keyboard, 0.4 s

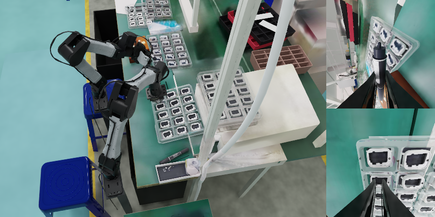R -22 1159 804, 13 99 4, 98 -14 17, 15. L -75 1101 1082, 72 56 41, -41 82 -40, 19. Camera 1204, 0 84 55, 100 0 0

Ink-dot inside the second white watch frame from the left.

R> a10 f14 s21 k1 e1 j1 L> x19
